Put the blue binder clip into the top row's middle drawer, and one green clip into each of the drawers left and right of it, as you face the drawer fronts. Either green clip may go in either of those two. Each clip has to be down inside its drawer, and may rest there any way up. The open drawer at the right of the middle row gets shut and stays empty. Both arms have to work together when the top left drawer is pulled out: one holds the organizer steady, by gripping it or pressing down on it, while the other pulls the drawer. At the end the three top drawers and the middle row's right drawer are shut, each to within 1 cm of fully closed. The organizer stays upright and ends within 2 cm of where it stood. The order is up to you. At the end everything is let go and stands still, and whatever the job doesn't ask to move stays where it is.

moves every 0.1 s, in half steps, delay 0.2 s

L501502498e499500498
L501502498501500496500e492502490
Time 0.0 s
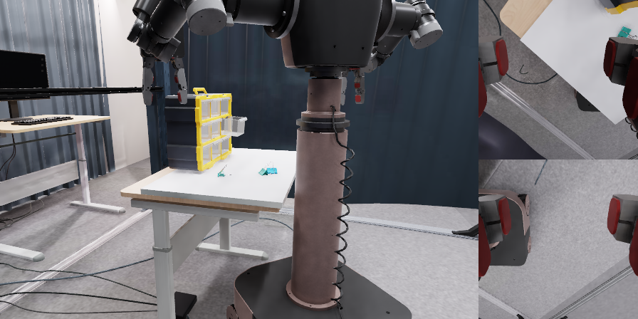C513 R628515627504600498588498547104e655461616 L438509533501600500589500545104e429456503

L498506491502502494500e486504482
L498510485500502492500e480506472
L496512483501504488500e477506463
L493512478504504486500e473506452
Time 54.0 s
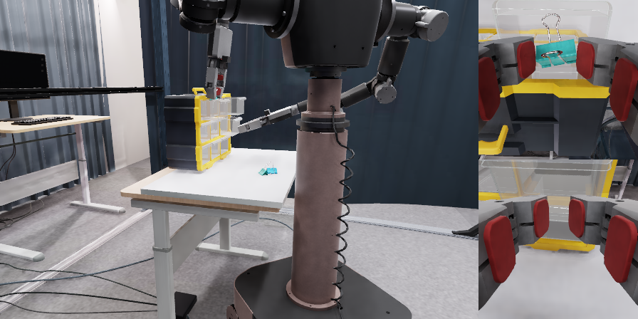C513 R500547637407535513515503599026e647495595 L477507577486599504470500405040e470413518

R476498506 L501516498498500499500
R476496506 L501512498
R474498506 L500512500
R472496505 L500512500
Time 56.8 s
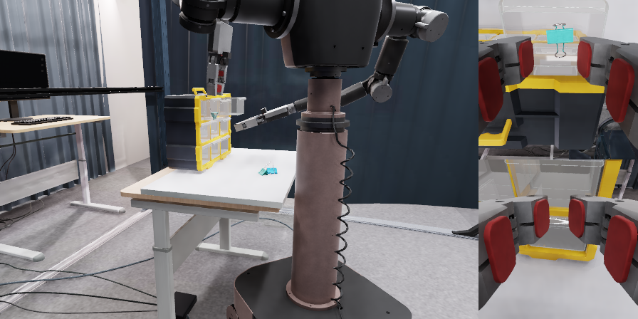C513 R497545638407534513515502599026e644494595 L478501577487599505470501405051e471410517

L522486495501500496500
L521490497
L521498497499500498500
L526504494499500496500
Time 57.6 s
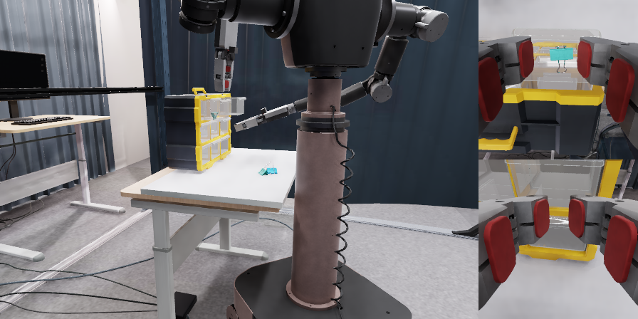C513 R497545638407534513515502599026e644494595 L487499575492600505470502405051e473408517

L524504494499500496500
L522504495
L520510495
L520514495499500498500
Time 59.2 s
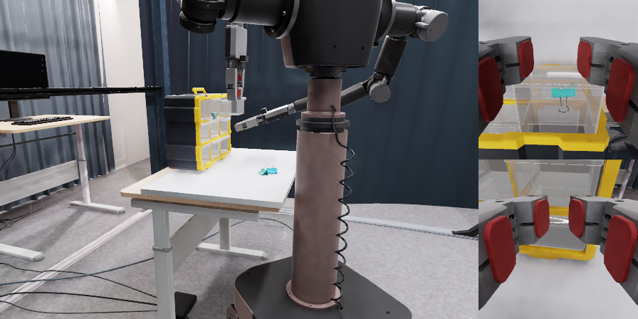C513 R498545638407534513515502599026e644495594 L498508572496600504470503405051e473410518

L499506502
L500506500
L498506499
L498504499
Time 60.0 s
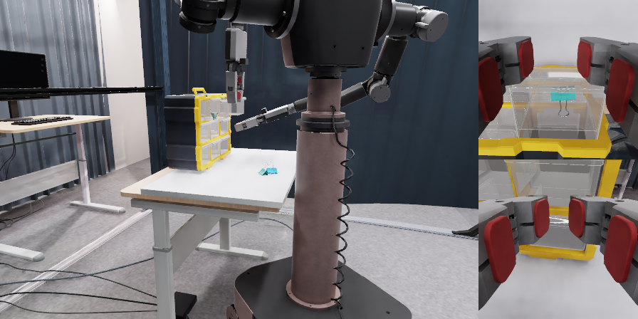C513 R498545638407534513515502599026e644495594 L498510572496600504470503405051e472411518

L498506499
L500506500
L500504500
L498504499
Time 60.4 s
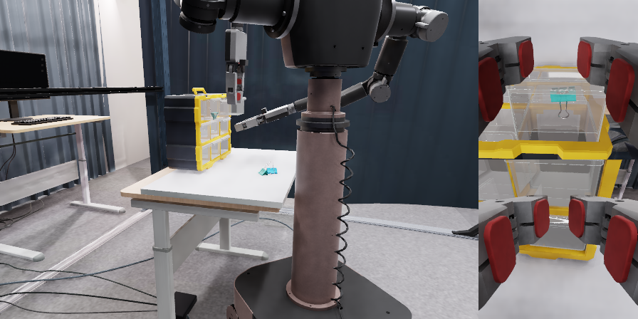C513 R498545638407534513515502599026e644495594 L497511573496600504470503405051e472411518

L498504499
L500504500
hold
hold
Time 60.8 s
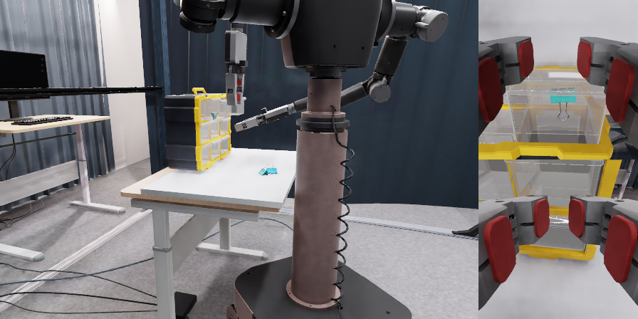C513 R498545638407534513515502599026e645495594 L497512573496600504470503405051e471411518

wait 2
R512498501 L489500503
R524496502 L476500506
R528498503 L473500508501500502500
R528498503 L475500508
R526498503 L473498508501500504500
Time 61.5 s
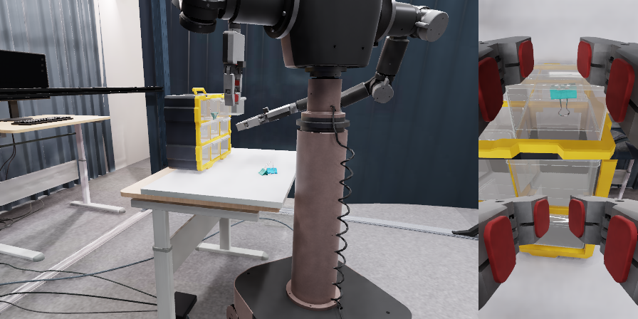C513 R501544638407534513515502599026e648495595 L494512574496600504470503405051e470412518

R526496503 L473500508
R528496503 L473500508501500502500
R524498504 L478500507
R522494504 L478500507501500502500
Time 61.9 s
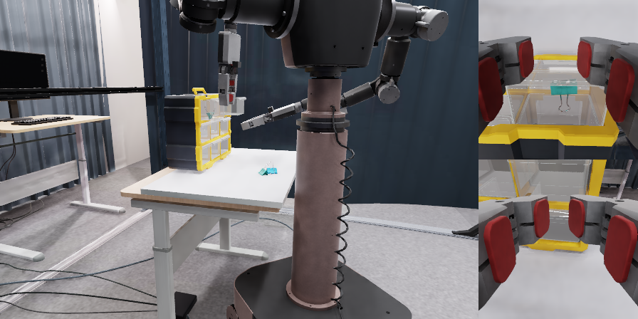C513 R507543639407534513515502599026e654495596 L488512575493600505470503405051e469412518

R522486504 L475500508501500504500
R522486504502498499500 L473500508
R522488504 L477500509501498502500
R515482506 L476500506
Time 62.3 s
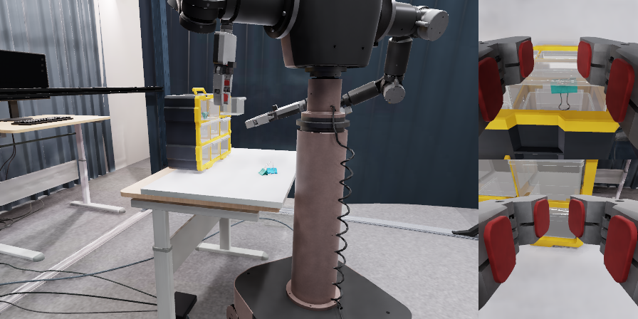C513 R512542639407534513514502599026e660494597 L483512577491599506469503405051e467412518

R509476504 L474500506501500504500
R507474504 L473500508
R507474504 L473500508
R505484503 L484500504499500502500
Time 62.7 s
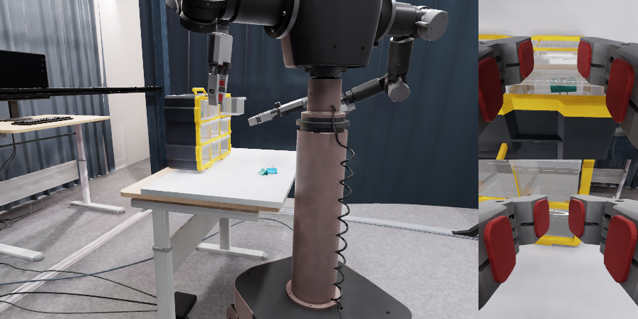C513 R514537640407534513514502599026e664491600 L477512578489599506469503405051e466413518

R503484505 L493500502
R501476504 L495500503
R503472503 L493500502
R503472503 L493500502501500502500
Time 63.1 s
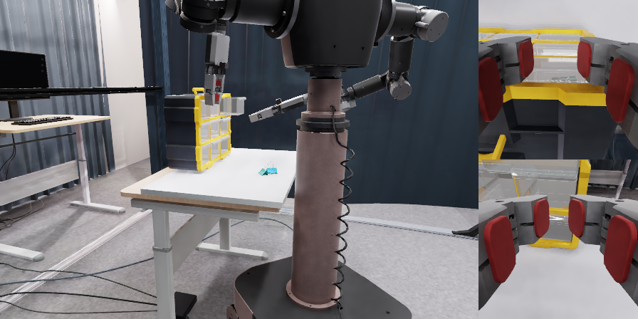C513 R515533640407535513514502599026e666488602 L474512579488599506470502405051e466414518

R503476505e505492505 L493500502
R501476504e505492505 L507502496501500498500
R503476505 L522504493499498496500
R503472505 L524504494
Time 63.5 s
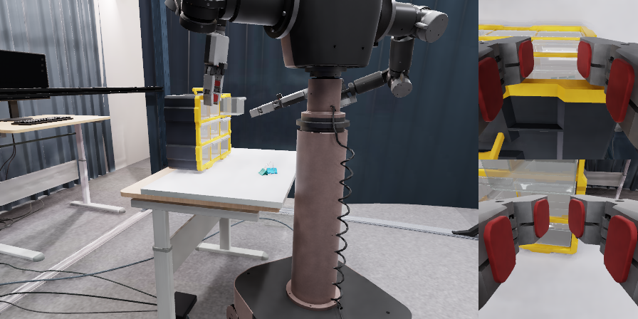C513 R516528641407535513514502599026e667484605 L474513579487599506470502405051e466414518

R503474505 L525504492499498498500
R501480502 L520504493
R501490502 L518510494501496496522
L519516492500494494522
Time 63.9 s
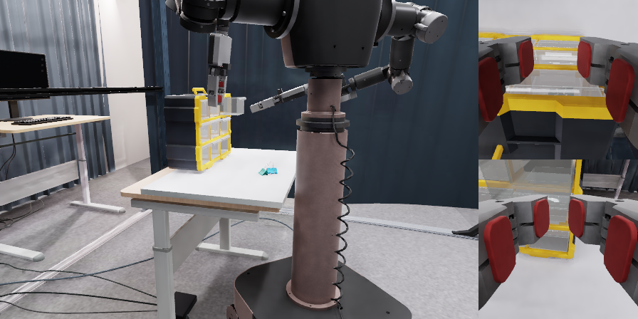C513 R516522642407535513514502599026e669481607 L479514577489599505472502404051e466414518

L519516492499494496505
L520518493499492496500
L519518492499494496500
L519518492499494496500
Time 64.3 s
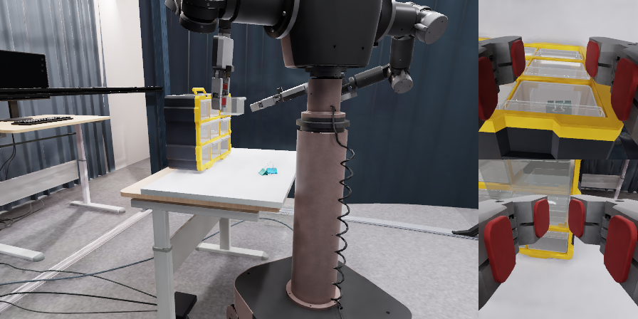C513 R516522642407535513514501599026e669480608 L483517576493600505477503403072e465414518

L519518490499492496500
Re498510493 L517514492499494496500e501494498
Re498512493 L516514494501494496500e501494498
L516516494501494498500
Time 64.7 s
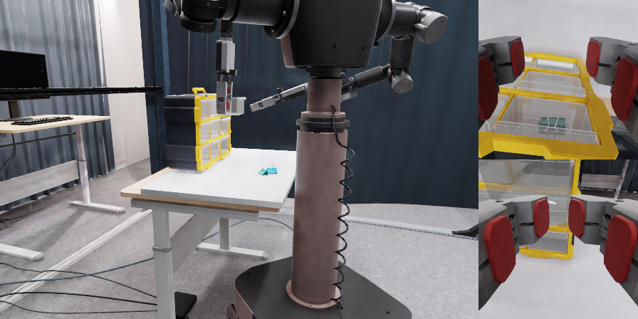C513 R516521642407534513514501599026e669480608 L488521574496600504482503402072e465414518

L517518492499494498500
L519518492499492496500
L519518492499494496500
L519520492499494496500
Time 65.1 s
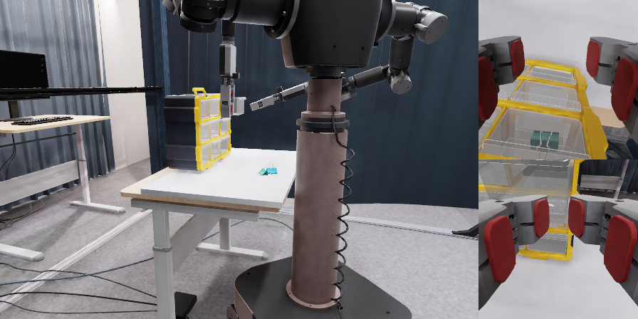C513 R516521643407534513514501599026e669481607 L491524573498600504487504401072e464414518

L519520492499494496500
L515516491499494496500
L515516491501494496500
L519516492501494498500
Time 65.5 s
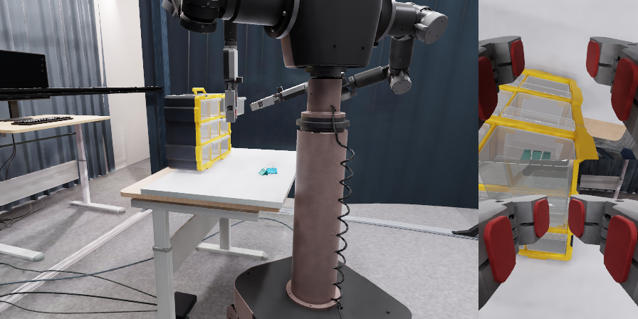C513 R516521643407534513514501599026e669481607 L495528572501600504492504400072e464416518

L519518492499494498500
Re498510493 L519518492499494496500
Re498512491 L519518490499494496500
L519518492499494496500
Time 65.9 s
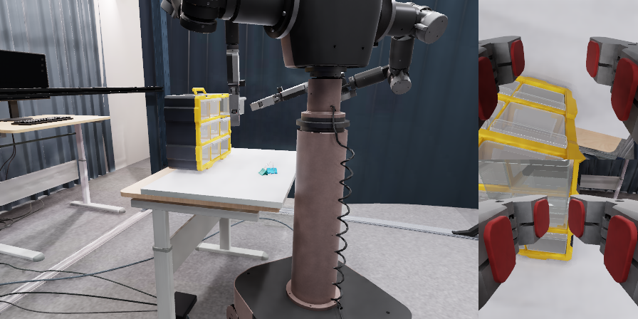C513 R516521642407534513514501599026e668482607 L499532570504600504497504400072e463416518

L517518492499494496500
L514516493501494498500
L514516493501494498500
L517518492499496496500
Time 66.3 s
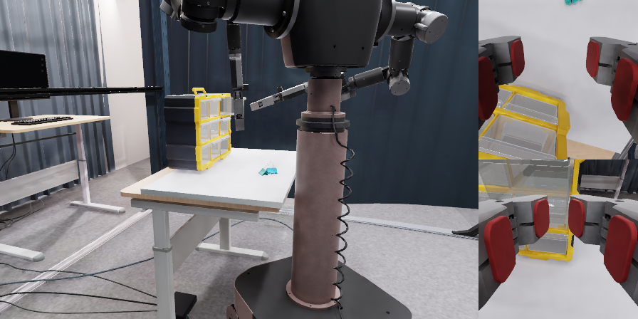C513 R516521643407534513514501599026e668482606 L503536568507600504503504400072e463417519

L519518490499494496500
L519518490499494496500
L519520492499494496500
L519520492499494496500
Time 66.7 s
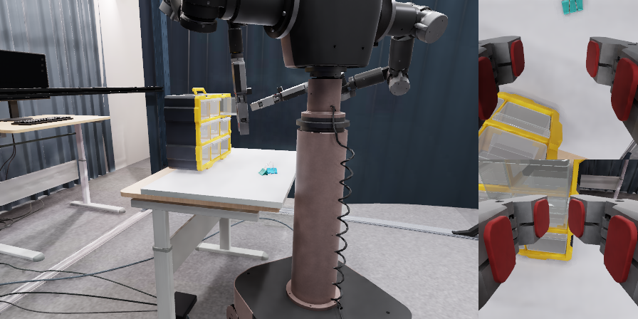C513 R516521643407534513514501599026e668483606 L507540567510599504507503400072e462418519

L517518492499494498500
L514516493501494498500e508496500
L517516492501496496500
L517516492499494496500
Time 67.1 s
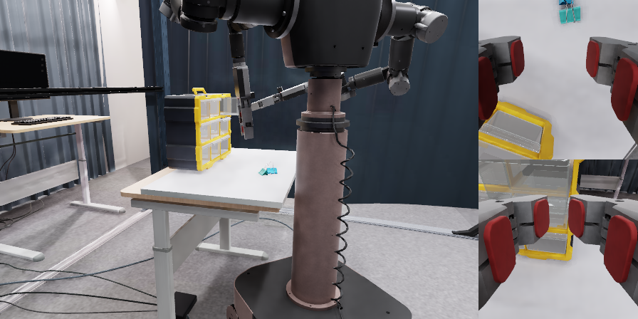C513 R516521643407534513514501599026e668483606 L511544565512599504512503401072e463419520

Re498510493 L517518492499494498500
Re498510493 L517520492499494498500
L519520492499494496500
L519518492501494496500
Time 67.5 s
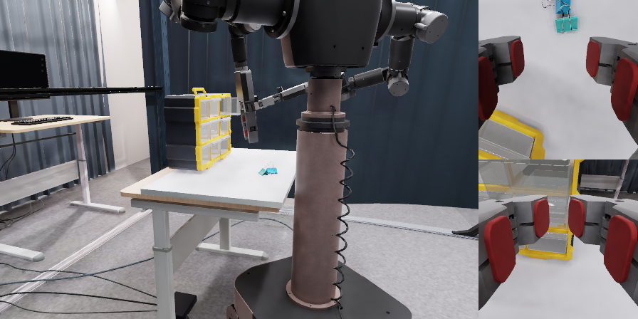C513 R516521643407534513514502599026e668484605 L515548564515599504517502401072e463420520

L517516492501494496500
L515516491499494498500
L507508496
L507510498
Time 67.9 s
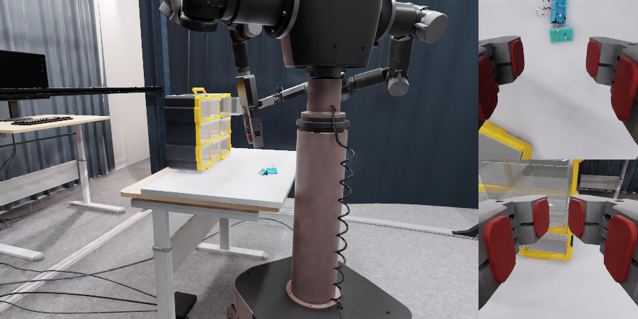C513 R516521643407534513514501599026e668484605 L519551562517598505522501402072e464421521

L509514498501498498500
L507514496
L507514496
L507512498501498498500
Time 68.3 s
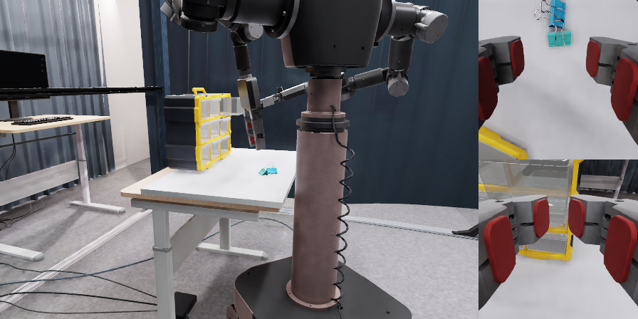C513 R516521643407534513514501599026e668484605 L520554562518598506523501403072e465421521

L505510497
L505510497
L504508499498498499500
L504508499
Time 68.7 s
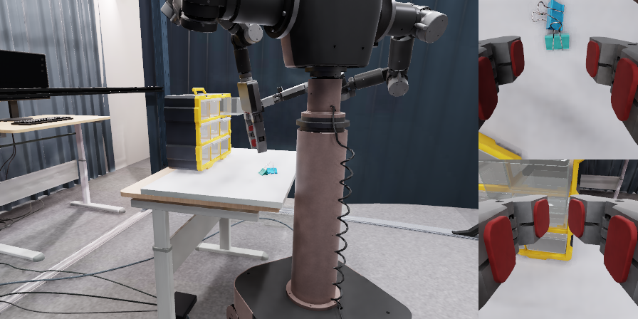C513 R516521643407534513514501599026e668484605 L522556561519598506524501403072e466422522

L504506499
L504506499501498498500
L502504499
L501504498
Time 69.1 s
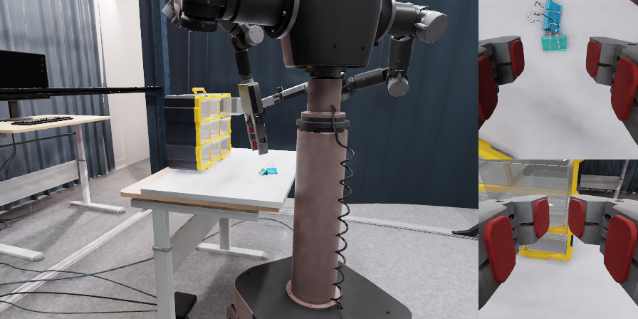C513 R516521643407534513514501599026e668484605 L523558561520598506525501403072e466423522

L500504500
L500506500
L502506501
L502504501
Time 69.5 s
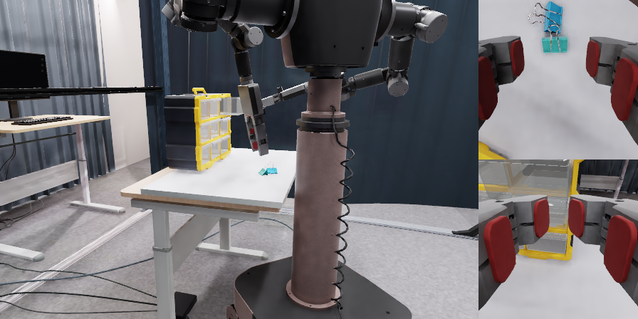C513 R516521643407534513514501599026e668484605 L523559561520598506526500403072e466424522

L500504500
L500504500
L502504501
L502506501
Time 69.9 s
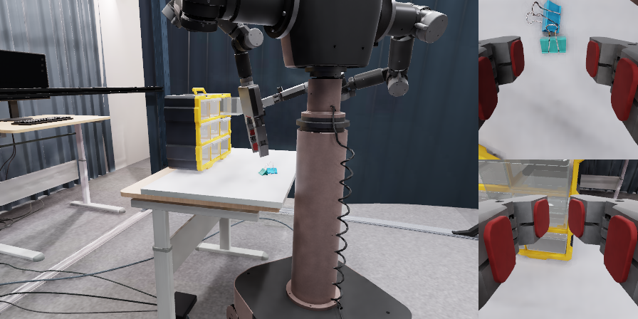C513 R516521643407534513514501599026e668484605 L523560560520598505525500403072e467424523

L502506501
L500504500
L500504500
hold
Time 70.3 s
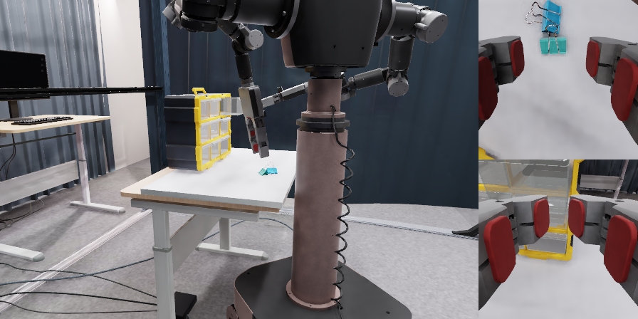C513 R516521643407534513514501599026e668484605 L523561560520598505525500403072e467425523

hold
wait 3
L504512501500498500489
L507524504500496500489
L507528504
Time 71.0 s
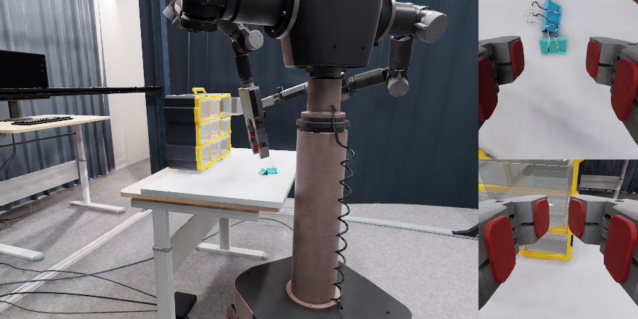C513 R516521643407534513514501599026e668484605 L524562561520598506526500403062e468426523

L508526502499496502500
L507526504
L507526504500496500500
L508526502
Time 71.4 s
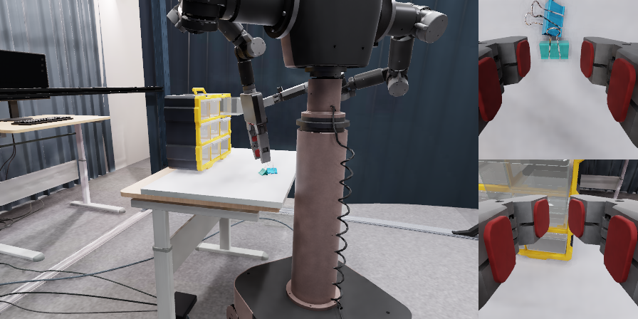C513 R516521643407534513514501599026e668484605 L525568562519598506529500404060e471429525

L505524503500498500500
L504524501
L504526501
L506526502
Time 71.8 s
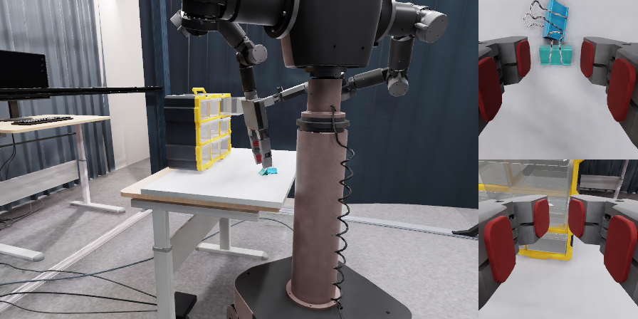C513 R516521643407534513514501599026e668484605 L527573562519598507531500405060e474433526

L504518499
L502510499
L502508501
L502508501
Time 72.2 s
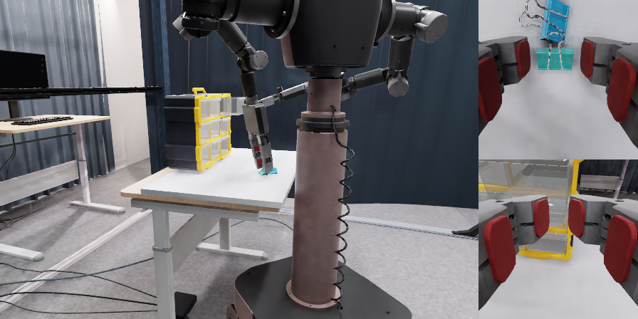C513 R516521643407534513514501599026e668484605 L528577563519598507531500405060e476436526

L500508500
L500508500
L502508501
L502508501500500500481
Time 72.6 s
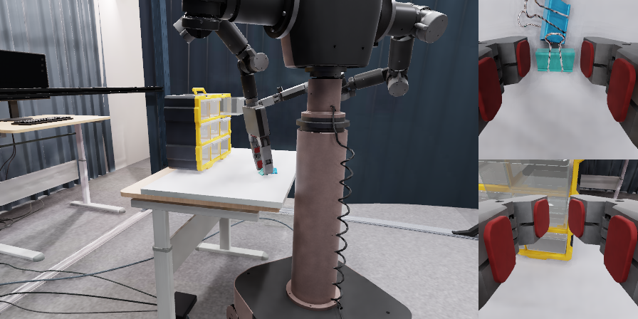C513 R516521643407534513514501599026e668484605 L528579563519598507531500405060e476437527

L502508501500500500481
L500504500
hold
hold
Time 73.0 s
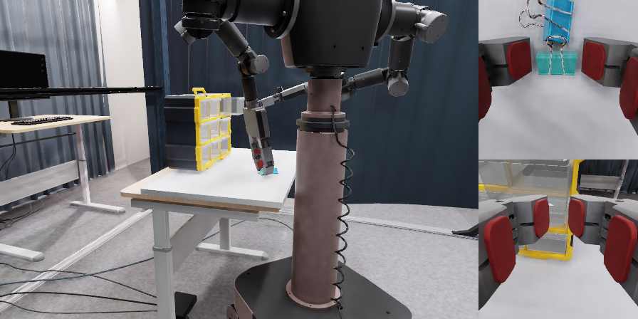C513 R516521643407534513514501599026e668484605 L528580563519598507532500405037e477438527

hold
L498500499
L496498499
L497496497
L497496497
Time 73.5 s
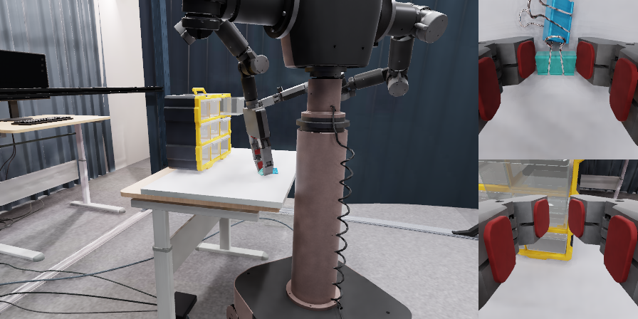C513 R516521643407534513514501599026e668484605 L528580563519598507531500405040e477438527

L490498497
L485498494
L481498493
L481500495
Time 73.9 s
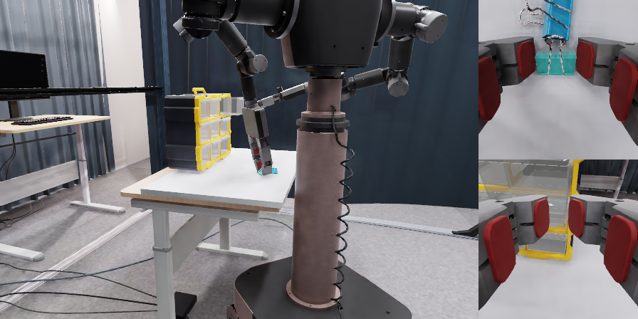C513 R516521643407534513514501599026e668484605 L526580562519598506531500405040e475437527

L483500495
L483498494
L485494494
L486490496
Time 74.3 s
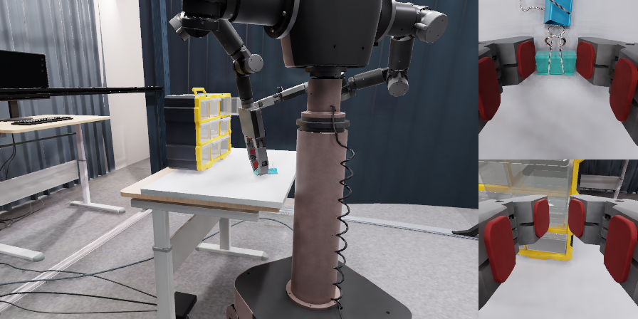C513 R516521643407534513514501599026e668484605 L523579561519598506531500405040e473435526

L494482498
L498474499
L498472499
L498472501
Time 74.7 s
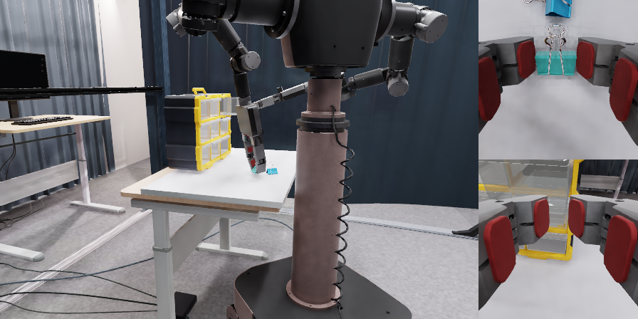C513 R516521643407534513514501599026e668484605 L521576560519598507531500405040e471432525

L499472502
L500472500
L500472500
L500476500
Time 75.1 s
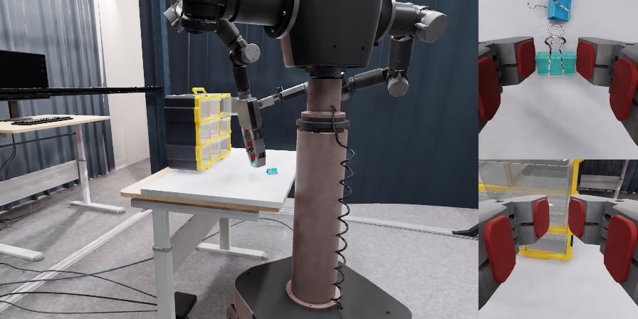C513 R516521643407534513514501599026e668484605 L521570560519598507531500405040e469428524

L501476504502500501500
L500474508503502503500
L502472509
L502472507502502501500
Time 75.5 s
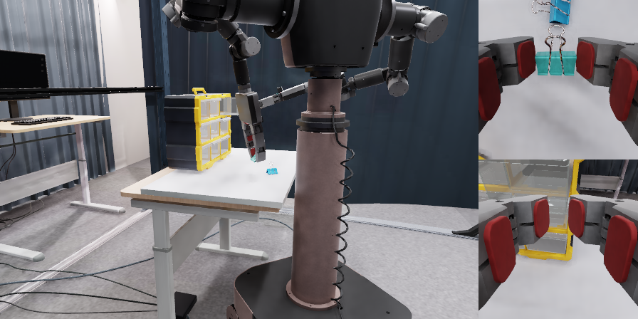C513 R516521643407534513514501599026e668484605 L520564561518598508531502405040e468424523

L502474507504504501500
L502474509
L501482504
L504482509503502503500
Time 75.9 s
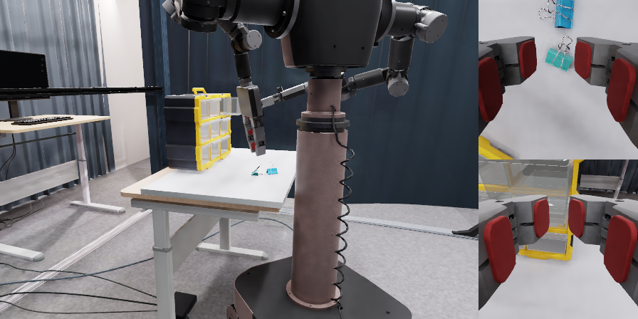C513 R516521643407534513514501599026e668484605 L521559562517598509529504404040e468421522

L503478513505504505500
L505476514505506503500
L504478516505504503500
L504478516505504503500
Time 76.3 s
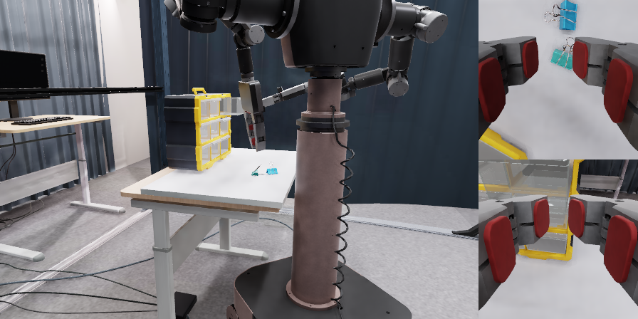C513 R516521643407534513514501599026e668484605 L521554565515598511526507404041e470418521

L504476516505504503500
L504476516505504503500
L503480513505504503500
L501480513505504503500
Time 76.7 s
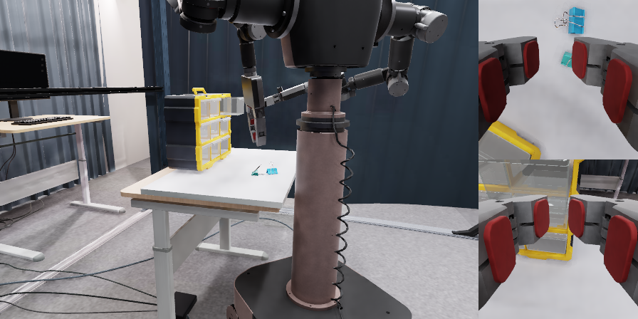C513 R516521643407534513514501599026e668484605 L522549568513598515523512403039e472415520

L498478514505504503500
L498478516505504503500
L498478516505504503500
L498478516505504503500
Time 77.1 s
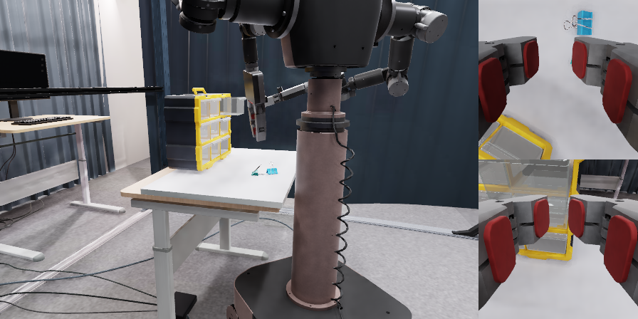C513 R516521643407534513514501599026e668484605 L522545571511598518520516403039e473412519

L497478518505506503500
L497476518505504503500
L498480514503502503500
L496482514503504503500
